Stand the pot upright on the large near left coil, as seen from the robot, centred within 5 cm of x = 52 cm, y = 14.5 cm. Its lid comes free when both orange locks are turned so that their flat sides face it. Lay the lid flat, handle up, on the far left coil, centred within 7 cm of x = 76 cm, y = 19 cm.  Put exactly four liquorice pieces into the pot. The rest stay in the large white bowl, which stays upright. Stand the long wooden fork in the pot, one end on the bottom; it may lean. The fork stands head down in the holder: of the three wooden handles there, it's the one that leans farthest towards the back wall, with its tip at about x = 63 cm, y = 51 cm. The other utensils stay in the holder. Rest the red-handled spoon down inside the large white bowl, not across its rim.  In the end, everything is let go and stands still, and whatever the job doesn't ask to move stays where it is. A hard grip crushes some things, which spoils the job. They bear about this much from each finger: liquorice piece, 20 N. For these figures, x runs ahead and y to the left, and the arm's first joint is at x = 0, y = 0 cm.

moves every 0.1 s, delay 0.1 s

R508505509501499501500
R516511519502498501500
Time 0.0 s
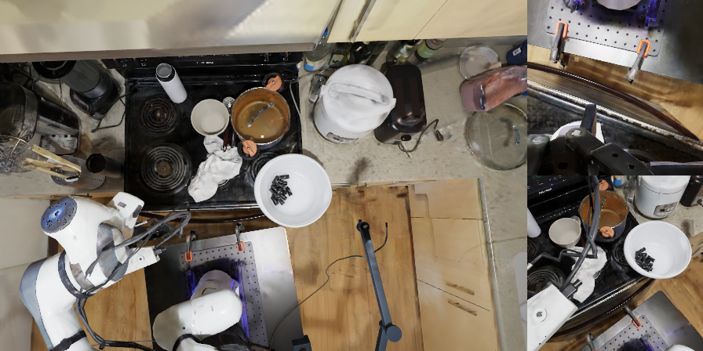C582 R422720234513596476407504464088e463655144

R524516530503497502490
R530520536504496502490
R532521539504496502492
R525516530503496502500
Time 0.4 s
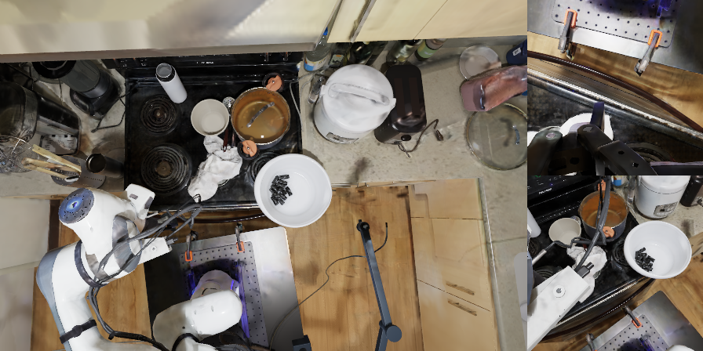C582 R429724242512597479408503462078e463655145

R524516530504496502493
R525516532504496502493
R529518536505495502495
R525516530504496501500
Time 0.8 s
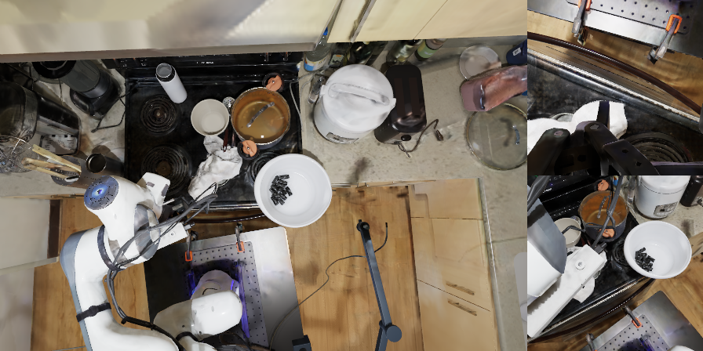C582 R436729251510598482409502459071e463653149

R526517531504496501494
R527517533504496501494
R530519536505495501495
R525515530504496501500
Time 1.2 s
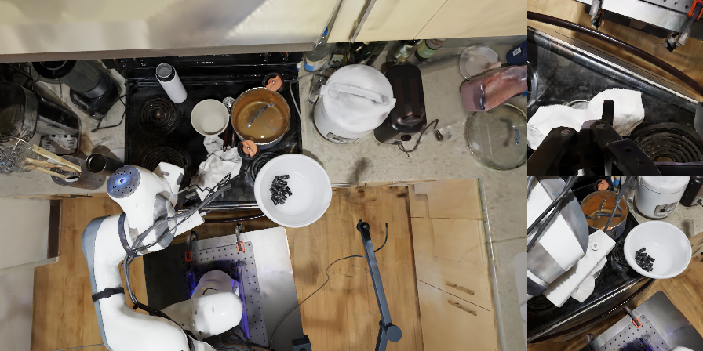C582 R443734260509598485410502457065e462651153

R525516531504496501494
R527517533504496501494
R530518536504495502495
R526515530503496501500
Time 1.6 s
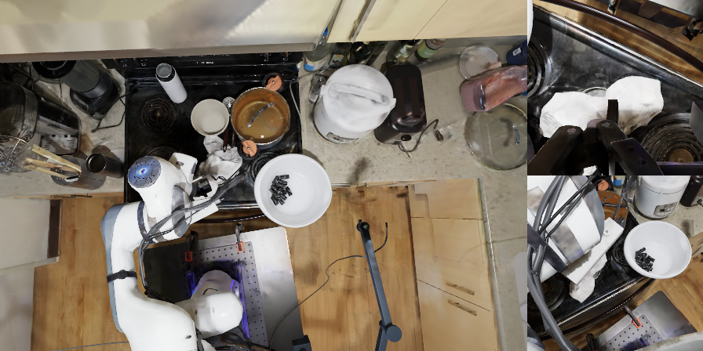C582 R450739268508599489411502454058e462650158

R527516532503496501493
R527515535504496501493
R530516539505495501495
R527512534504496501500
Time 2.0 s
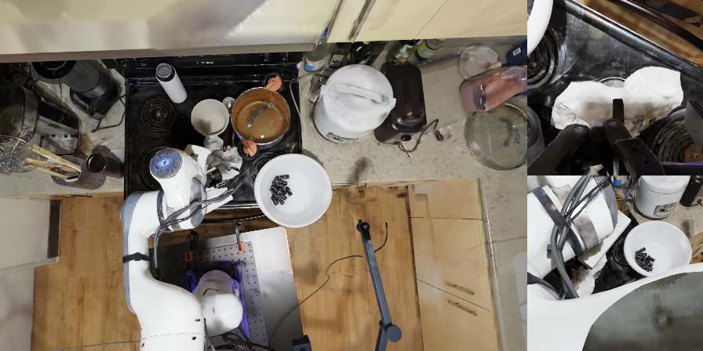C582 R457745276506600492412501452051e461648164

R528512535503496500494
R529513537504495500494
R532515541504495500494
R527513534503496500500
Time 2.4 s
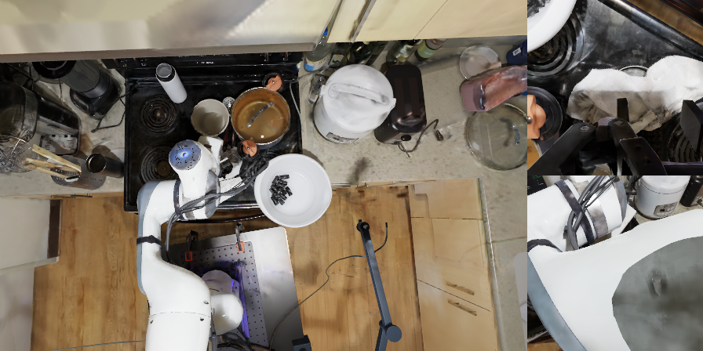C582 R464749284504600496414501449045e461647172

R528513535503496500488
R528514538504496501488
R530516541504495502491
R525513535503496502500
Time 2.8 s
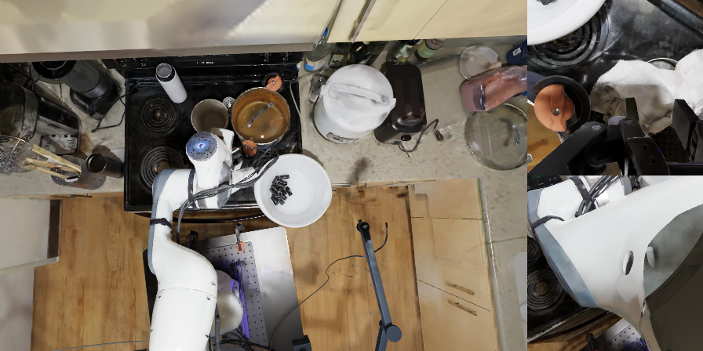C582 R472754293504600499416503446033e460647181

R523516536503497502500
R522517538503497502500
R522518538504497502500
R521517536503498502500
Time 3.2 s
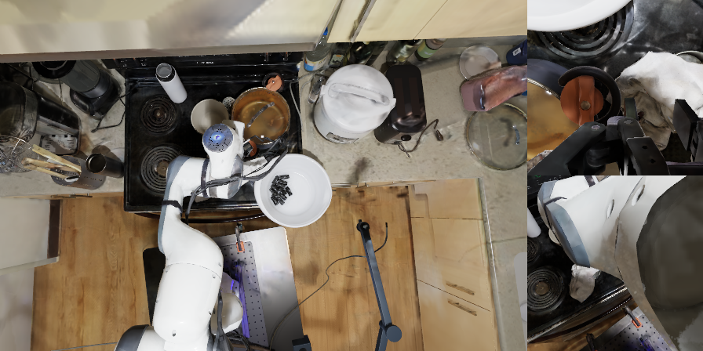C582 R478759301503600501417503444034e460647190

R518517532502498502500
R513514528
R510512525
R508510522
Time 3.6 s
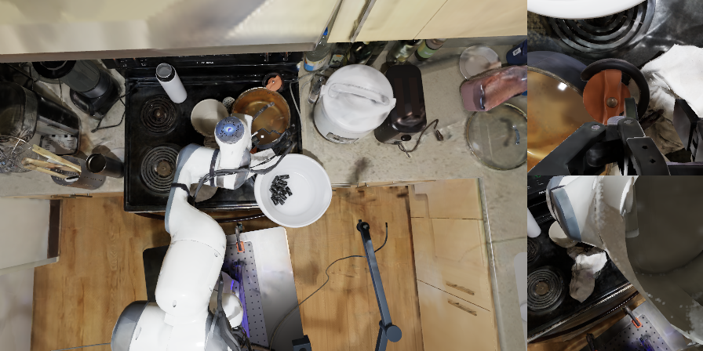C582 R482764307501600501418502443034e459649199

R507507519
R507506517
R507505516
R507505515
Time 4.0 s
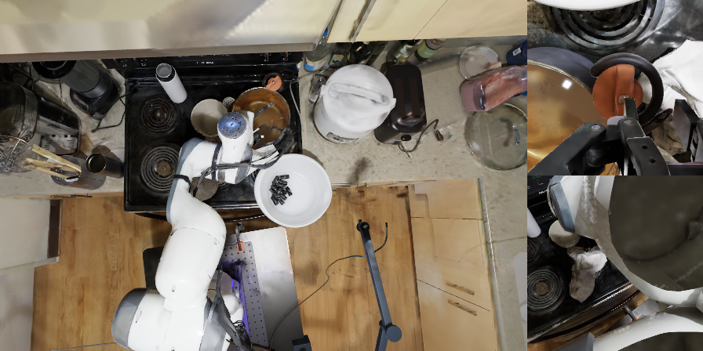C582 R483767310502600501418502443034e458650203

R507505515
R506503513
R505501512
R504500510
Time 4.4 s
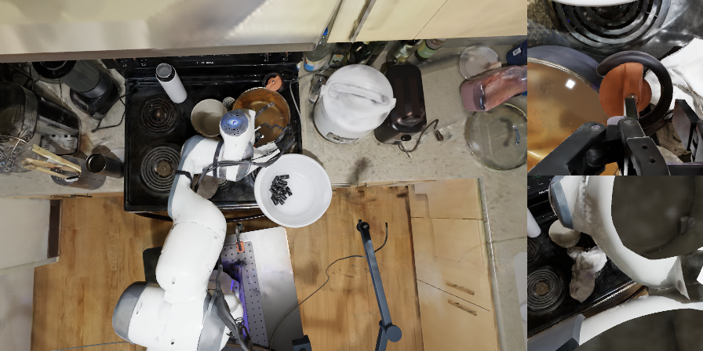C582 R484769311502600501418502443034e458651206

R503499509
R503498508
R503498508
R503499507
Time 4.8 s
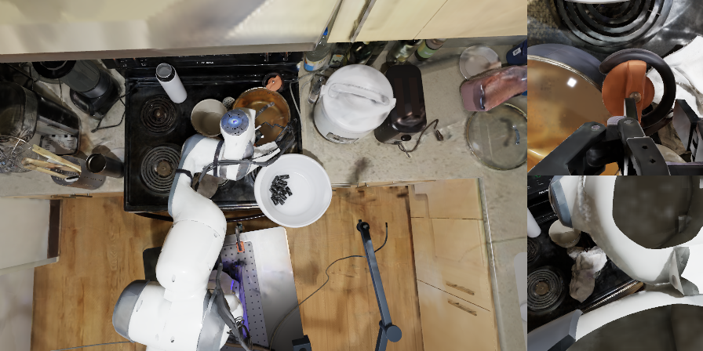C582 R484768312501600502418502443034e457651206

R502500504
R501500502
hold
hold
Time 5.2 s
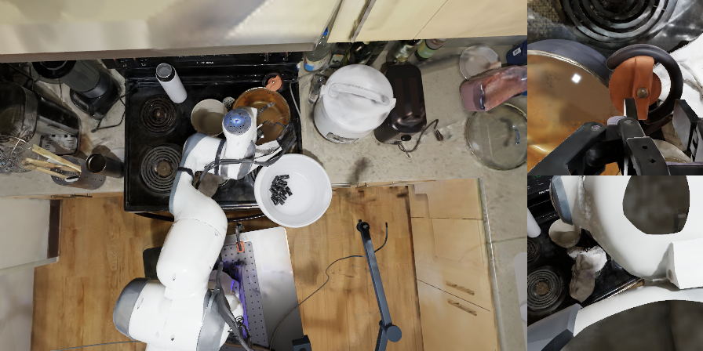C582 R485768314501600503418502442034e457651207

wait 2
R500506500
R501512500500501500500
R502517500
R503520499500502500500
R502518498
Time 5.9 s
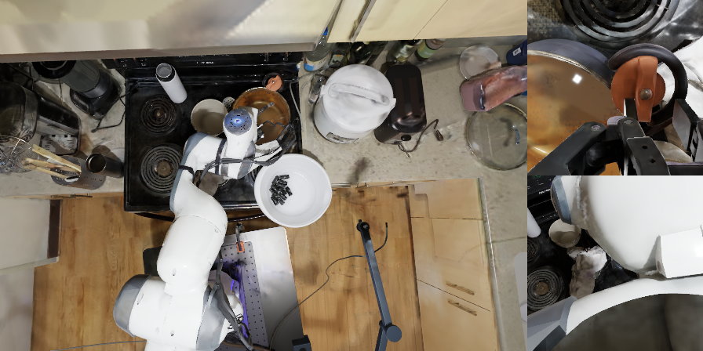C582 R485771314501600503418502443034e457652209

R501516497
R500513497
R499512496
R499509496
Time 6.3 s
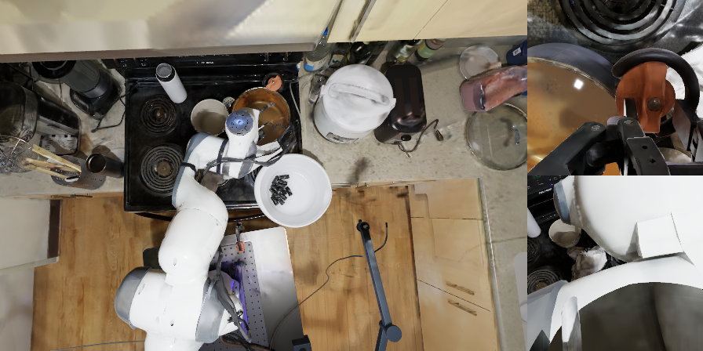C582 R486776315501600503417502444034e457653212

R498509496
R498509496
R498507496
R498506495
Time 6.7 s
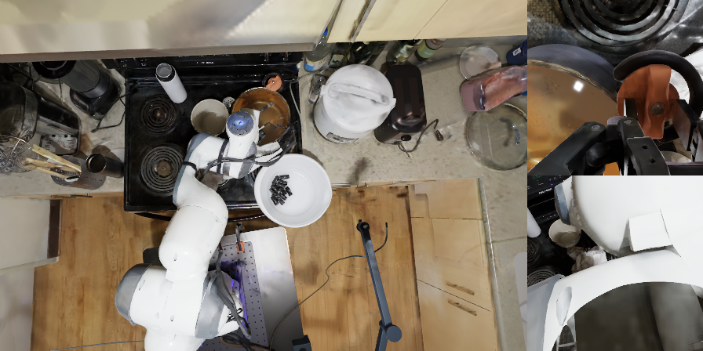C582 R486778315501600503417502444034e457653213

R497504495
R497503495
R497502495
R497502496
R497501496
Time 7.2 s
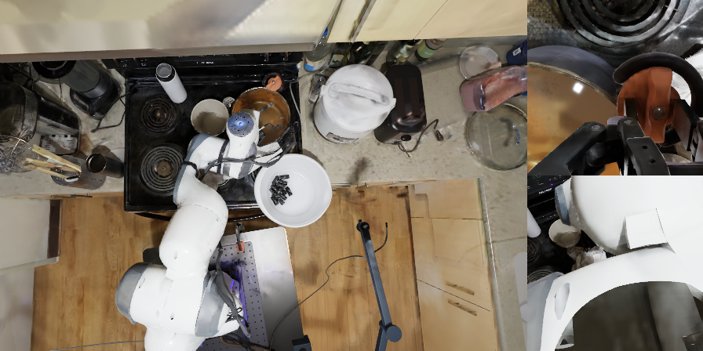C582 R486779315501600503417502444034e457654214

R497500497
R497499498501500500466
R498498498501500500466
R499497498500500500469
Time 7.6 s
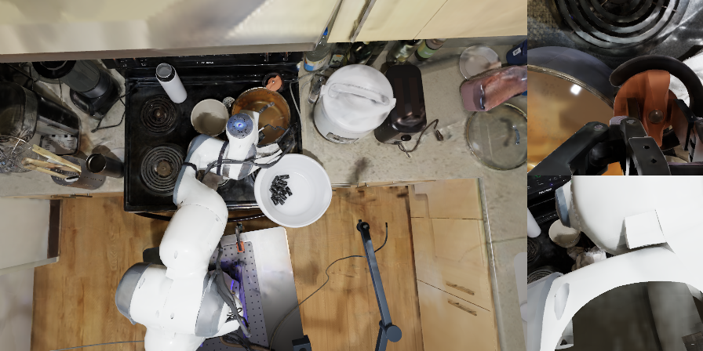C582 R486779315501600503417503444020e457654214

R499495496500500500479
R500496497500500500487
R500496497500500500487
R499496497500500500487
R499496497
R499496497
R499496497
R500496497
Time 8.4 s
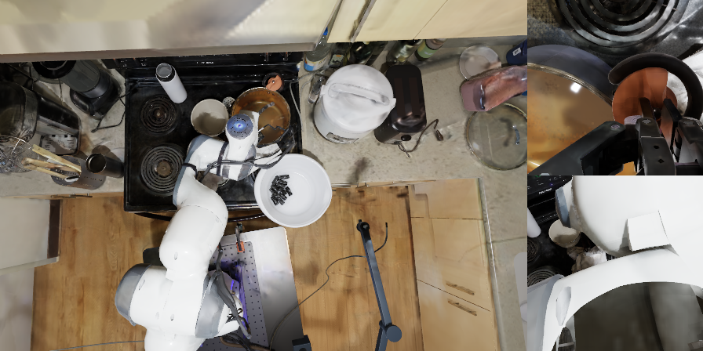C582 R486779314501600504417503444013e457653213

R500496498500524501490
R500496499500545501490
R500496500500543501490
R500496501500552501490
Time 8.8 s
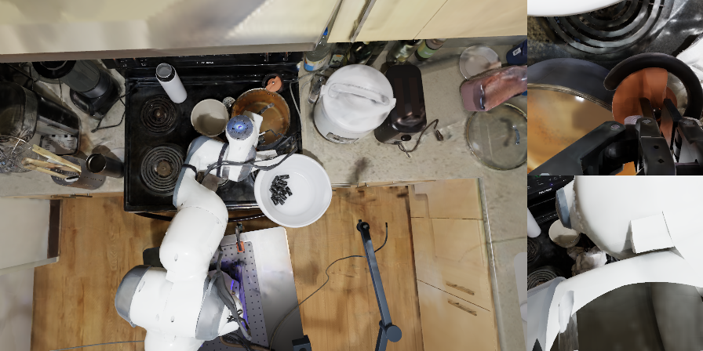C582 R486779313500600503405501470013e457653213

R501496501500559501490
R500496501500548501490
R500496502500554501490
R500496503500563501490
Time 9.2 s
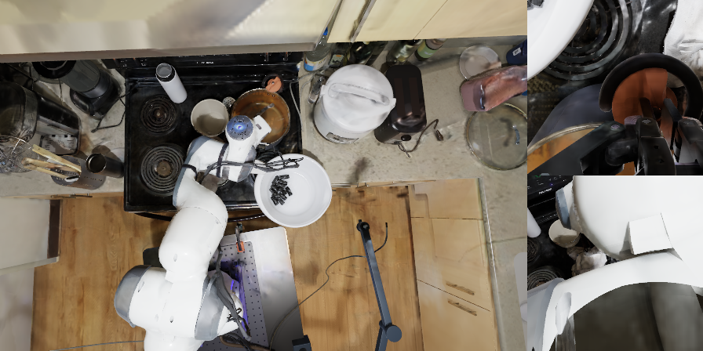C582 R486779313500600503402500522013e456653212

R500496503500570502490
R500496504500555501490
R500496504500558502490
R500495505500565502490
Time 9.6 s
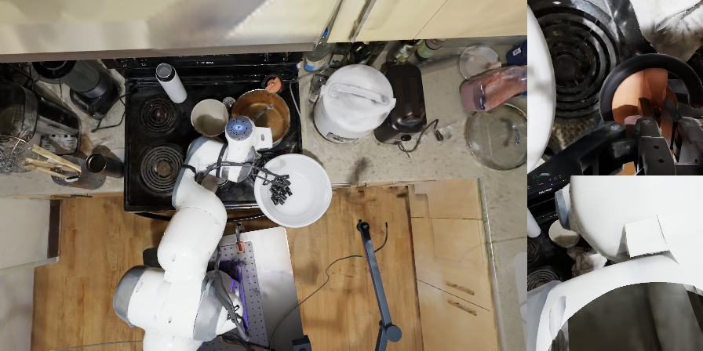C582 R486779312501600503433498574013e456653212

R500495505500571502490
R500495506500554502490
R499495507500557502490
R499495507500565502490
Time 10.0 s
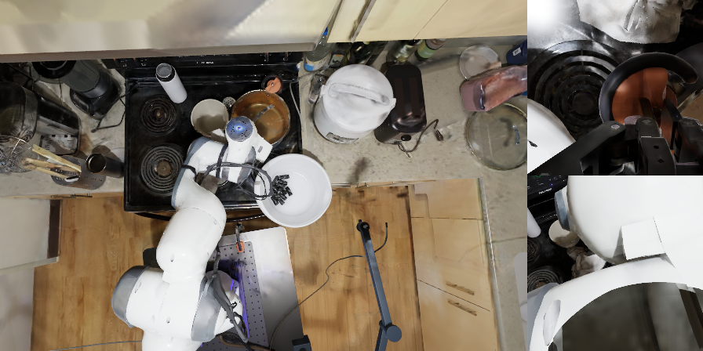C582 R486779312501600504489496599013e455653212

R499495507500550502490
R499495508499532501490
R499495508499516501490
R500495508499509500490
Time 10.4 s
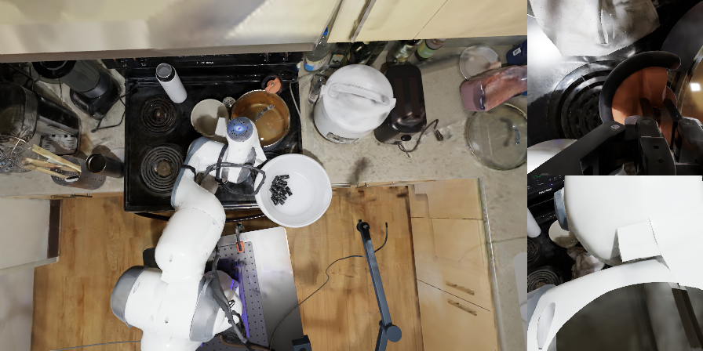C582 R486779312501600504528496596013e455653212

R500495508499505500490
R500495508499504500490
R500495508
R500496507
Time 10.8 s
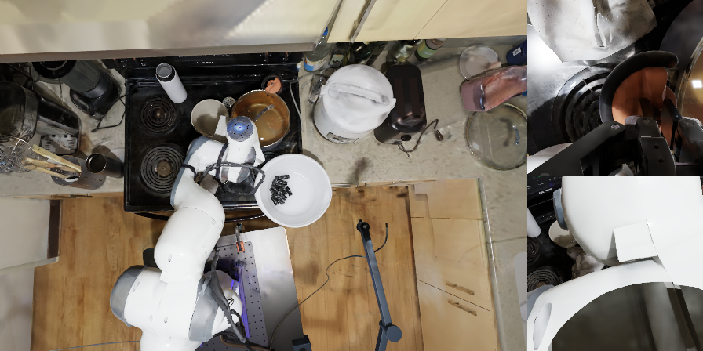C582 R485779312501600503532497595013e454653212

R501497506
R502499505
R502500504
R503500503
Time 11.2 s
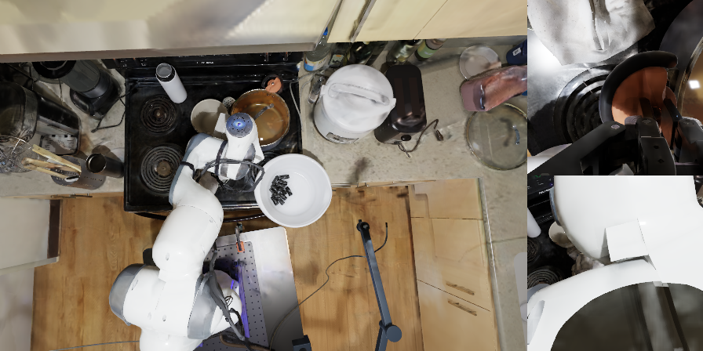C582 R485778313500600502533498594013e454653213

R503500503
R503501503501499499521
R502501502501499499521
R502501502501499500521
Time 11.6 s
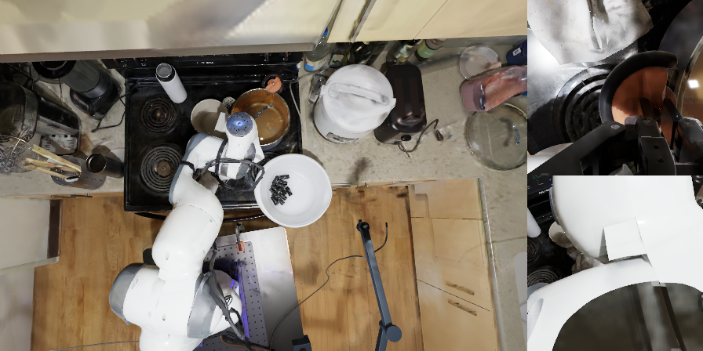C582 R485777314501600503533497594021e454653213

R501503498500499500512
R499508493
R499510491
R499510491
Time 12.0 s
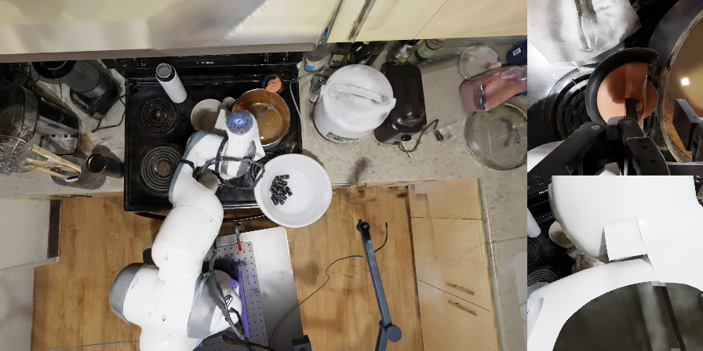C582 R486776315501600504533496594034e454653214

R499508493
R499504496
R499501498
hold
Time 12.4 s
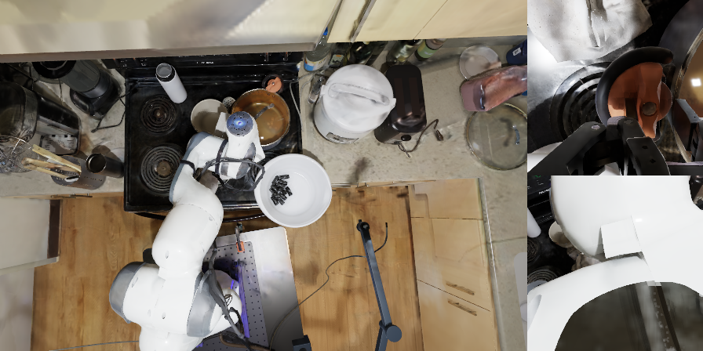C582 R486778313501600502532497595034e453654214

hold
R499482500
R499465500
R505454517
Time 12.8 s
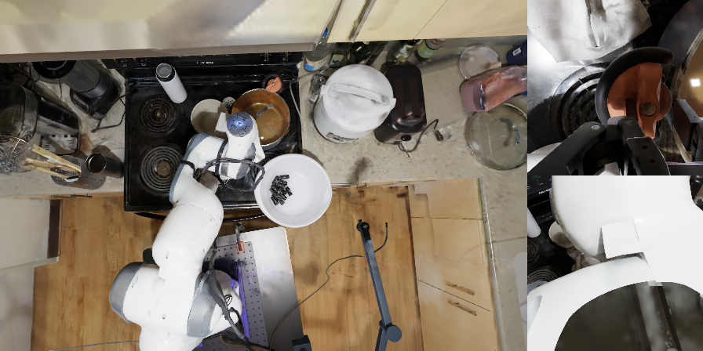C582 R486777314501600504532496595034e454653213

R511448531
R517458540
R520472544497501498500
R520486547496500498500
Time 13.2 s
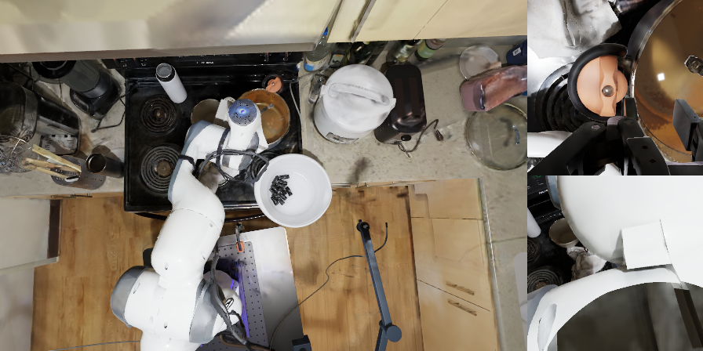C582 R489762324499600507532493594034e454654214

R514497536495500498500
R513501538495496498500
R513500541496493498500
R515497546496490498500
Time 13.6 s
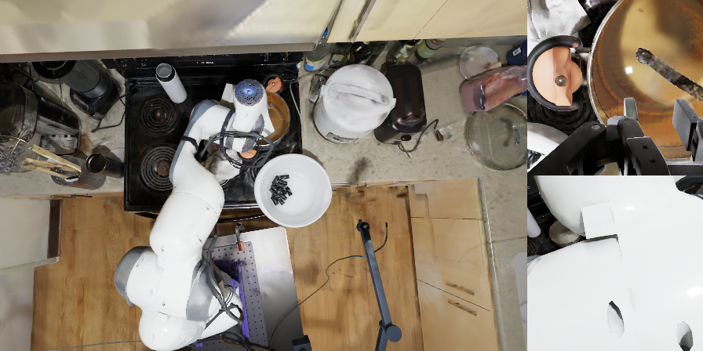C582 R493761334501600507529493595034e453659223

R516497549497485498500
R517498550497480497500
R515501547497477497500
R513503543497475497500
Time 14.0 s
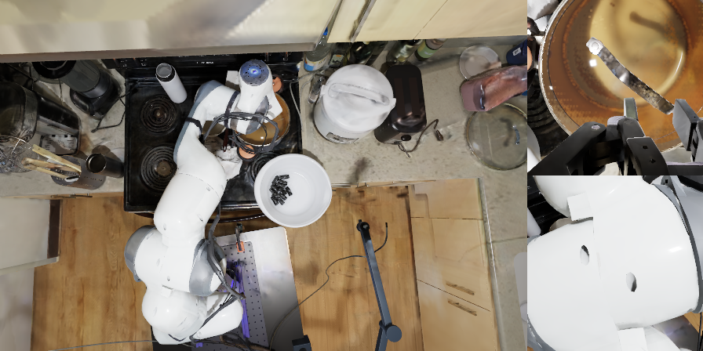C582 R498759348502600508511492599034e455666233

R511504539497475497500
R510504535497474497500
R509503533498474497500
R509503531498474497500
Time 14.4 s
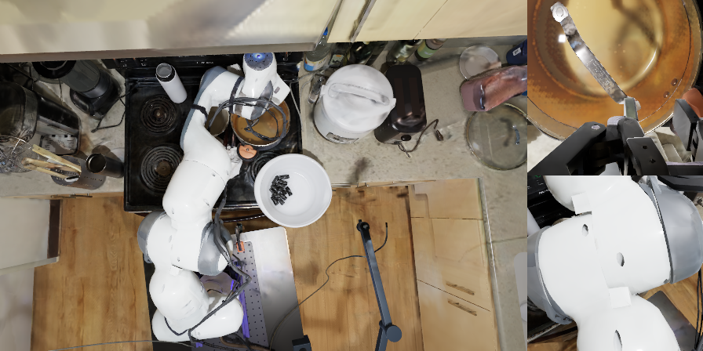C582 R501760358503600509484491598034e457674241

R508503529498474497500
R508504529498475497500
R509504528498475497500
R509504528498474497500
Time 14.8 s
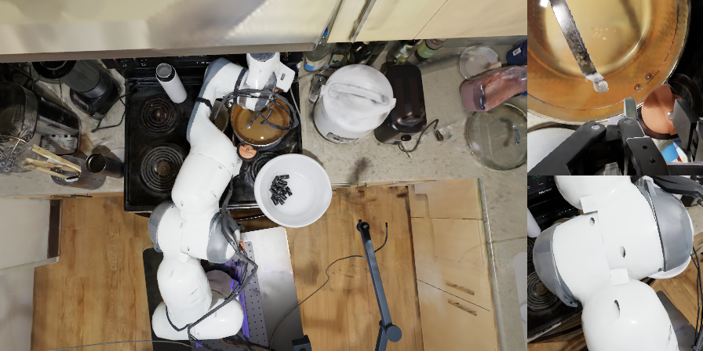C582 R503761366503599512458491590034e461680246

R507504521497482498500
R506504519497483498500
R505504518498484497500
R505504517498485497500
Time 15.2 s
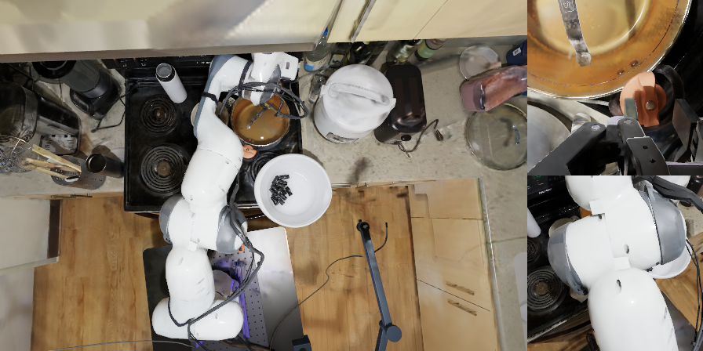C582 R505762371503599513441491580034e464687249

R504503512498489498500
R503505509497492498500
R503507507497493498500
R502508507497493498500
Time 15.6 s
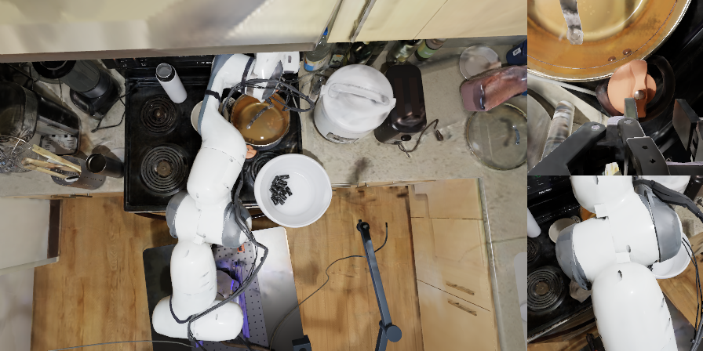C582 R506763375502599514433491574034e466692252

R502509506497493498500
R502509506497494498500
R502507504497495498500
R502505502497497498500
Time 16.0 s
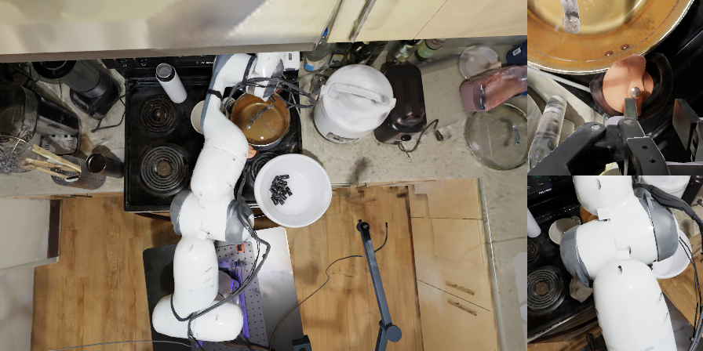C582 R507765377502599514428492569034e467695253

R501503500497499498500
R501502498497500499500
R500501498497500499500
R500501497497500499500
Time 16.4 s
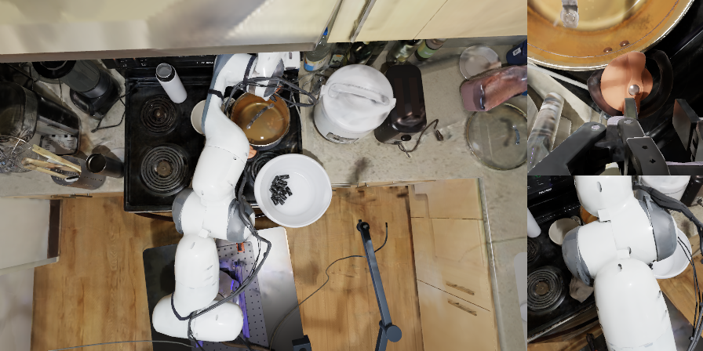C582 R507765377502599514428492569034e468697254

hold
hold
hold
hold
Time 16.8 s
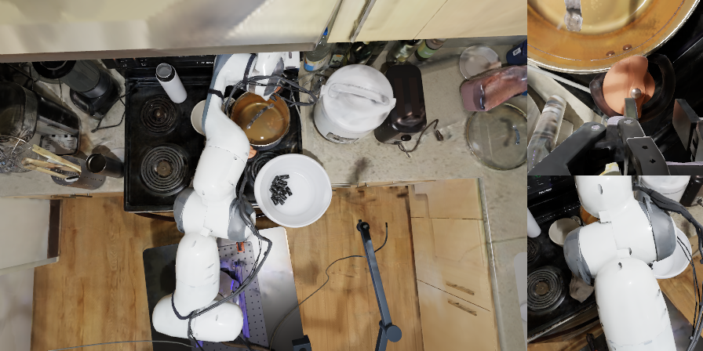C582 R507766377503599512427494568034e468698254

hold
hold
hold
hold
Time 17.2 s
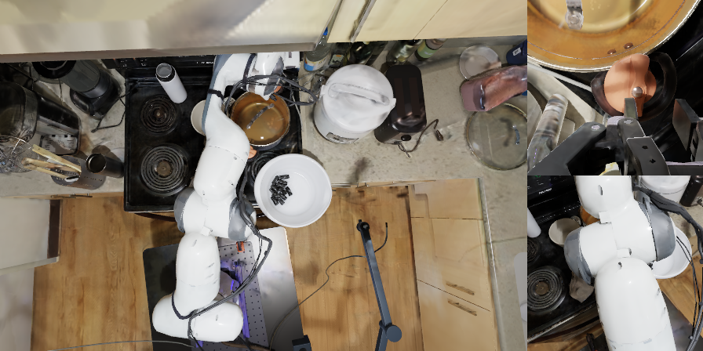C582 R507766377503599512427494569034e469699255

R501506499
R502512498499501500500
R503517497
R504519497499502501500
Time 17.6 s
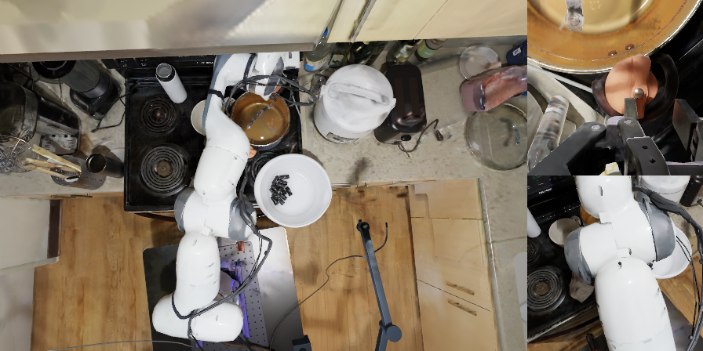C582 R508768376503599511428495569034e469699255

R504517498
R503515500
R502512502
R500511503
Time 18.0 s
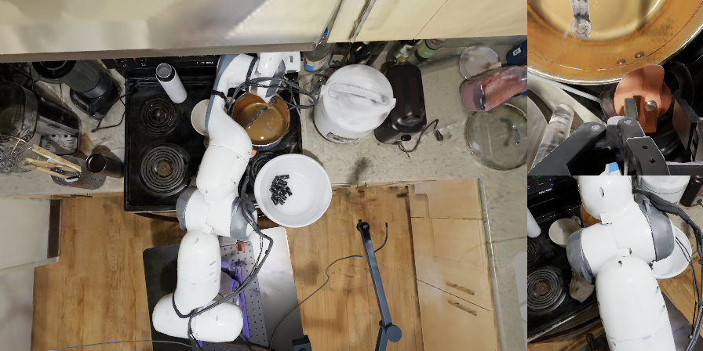C582 R509772375503600508429496570034e469701255

R500509504
R500508505
R501509505
R501507505
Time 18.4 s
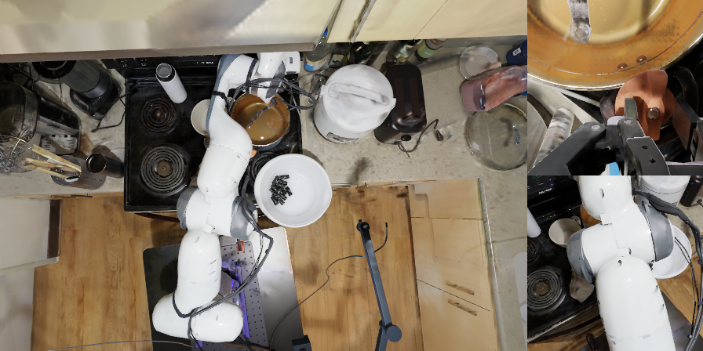C582 R508774375502600508429496570034e469702256

R501506505
R501504505
R501503505
R501502505
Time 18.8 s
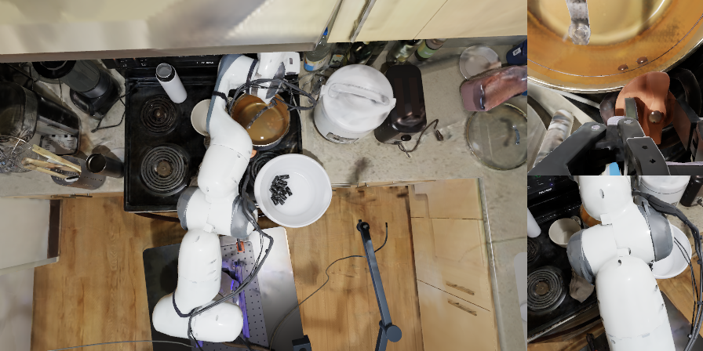C582 R508775375502600508429496570034e469702256

R501502505
R500502503
R499502501
R498501499500500500466
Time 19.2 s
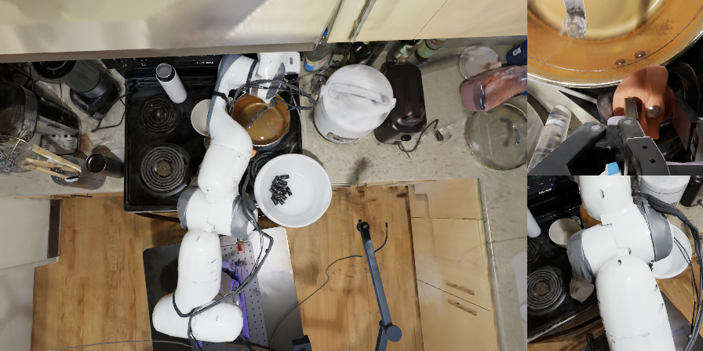C582 R509776377503599510429495570034e469703256

R498500499500500501466
R498498499500500501469
R498498499500500500479
R498498498499500500488
